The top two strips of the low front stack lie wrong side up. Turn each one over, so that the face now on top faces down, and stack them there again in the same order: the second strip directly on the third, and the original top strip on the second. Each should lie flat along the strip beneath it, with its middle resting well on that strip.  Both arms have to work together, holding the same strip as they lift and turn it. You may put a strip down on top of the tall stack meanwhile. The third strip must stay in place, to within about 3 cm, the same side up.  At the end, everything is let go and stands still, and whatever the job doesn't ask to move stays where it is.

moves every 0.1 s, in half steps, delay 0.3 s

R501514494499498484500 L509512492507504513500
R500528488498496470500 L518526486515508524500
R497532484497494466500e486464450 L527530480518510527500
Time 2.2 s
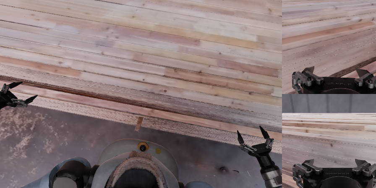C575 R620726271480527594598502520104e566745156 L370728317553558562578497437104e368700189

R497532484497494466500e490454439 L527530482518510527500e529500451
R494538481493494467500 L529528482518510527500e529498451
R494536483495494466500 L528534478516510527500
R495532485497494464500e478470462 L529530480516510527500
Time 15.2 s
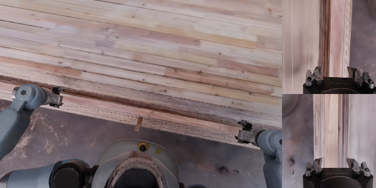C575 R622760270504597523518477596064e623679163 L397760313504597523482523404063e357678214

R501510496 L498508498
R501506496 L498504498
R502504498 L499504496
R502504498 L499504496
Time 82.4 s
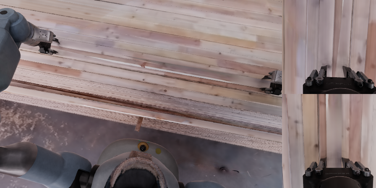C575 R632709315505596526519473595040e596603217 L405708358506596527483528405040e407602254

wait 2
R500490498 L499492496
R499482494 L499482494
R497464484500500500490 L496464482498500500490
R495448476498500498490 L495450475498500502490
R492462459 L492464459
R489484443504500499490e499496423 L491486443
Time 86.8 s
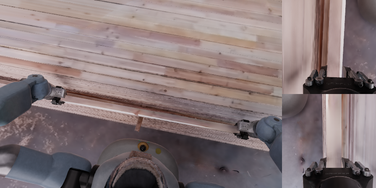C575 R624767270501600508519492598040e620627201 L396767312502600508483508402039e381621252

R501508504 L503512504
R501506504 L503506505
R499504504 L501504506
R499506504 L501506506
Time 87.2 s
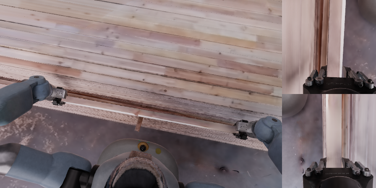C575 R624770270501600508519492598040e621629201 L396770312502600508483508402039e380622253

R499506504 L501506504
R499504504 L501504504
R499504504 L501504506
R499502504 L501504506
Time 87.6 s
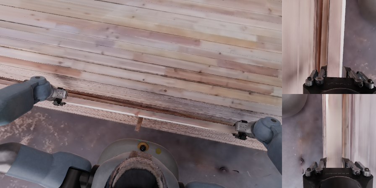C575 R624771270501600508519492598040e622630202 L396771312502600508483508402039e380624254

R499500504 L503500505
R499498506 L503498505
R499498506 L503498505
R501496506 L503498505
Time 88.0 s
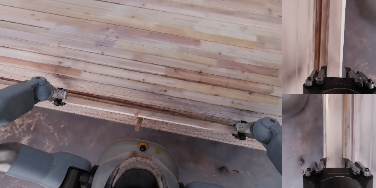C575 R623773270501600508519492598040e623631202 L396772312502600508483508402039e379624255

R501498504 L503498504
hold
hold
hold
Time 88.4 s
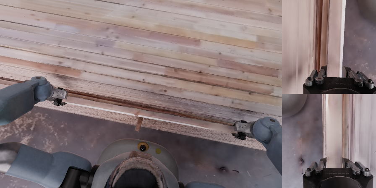C575 R624772270501600508519492598040e623631202 L396772312502600508483509402039e379624255

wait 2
R500502500 L500502502
R498504498 L500504500
R498504498498500500515 L500504500498500500515
R500502498498500500515 L500504500498500500515
R500500500500500500513 L500502500500500500513
R503504493498500498505 L493504495
R503504493 L493504495
R501504494 L495502497
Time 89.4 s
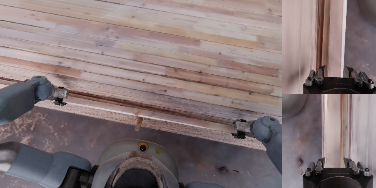C575 R623772271501600509519491598051e623632202 L397772313502600509483509402051e379625255

L497502496
R500478492504500499500 L496478493502500500500
R498454488508500498500 L496454489506500499500
R495438485512500498507 L496436482514500497508
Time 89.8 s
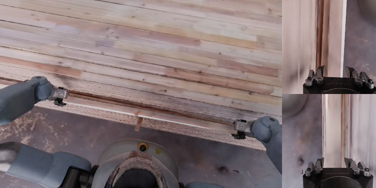C575 R623772271501600508519492598054e622631202 L397773313502600509483509402053e379624254

R491436475514500497507 L497434474516500497508
R489442464516500497510 L494440462516500497510
R485448458518500498507 L494444458518500496506
R485456454518500498509 L493454453518498496508
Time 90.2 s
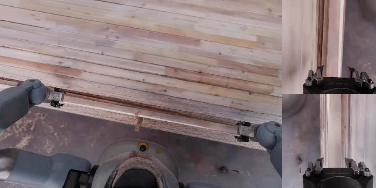C575 R624763268503599514518485597057e616623195 L396763310504599515483515403057e382617245

R487460454518500496506 L495460454518498496506
R488478472510500498500 L498478470510500498500
R492496489 L500492488
L502498500
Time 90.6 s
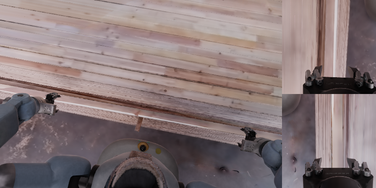C575 R622752260505596527517472594068e604612183 L394753302506596527483528405067e388608229

hold
hold
hold
hold
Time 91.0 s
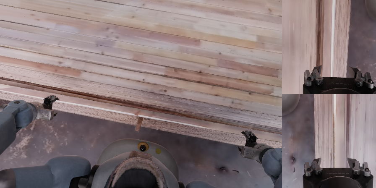C575 R621751257506595530518470594069e599610179 L394751299506595530483530406069e390606223

hold
hold
hold
hold
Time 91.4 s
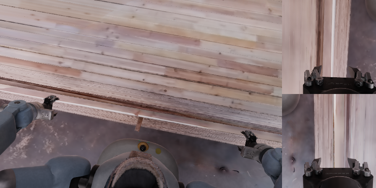C575 R621751257506595530517470594069e599610179 L394751299506595530483530406069e390606223

hold
hold
hold
hold
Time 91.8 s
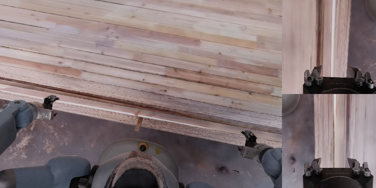C575 R621751257506595530517470594069e599610179 L394751299506595530483531406069e390606223

hold
hold
hold
hold
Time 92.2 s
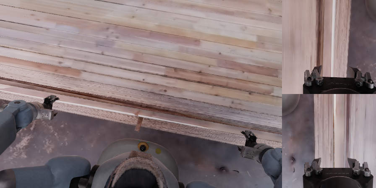C575 R621751257506595530517470594069e599610179 L394751299506595530483531406069e390606223

done
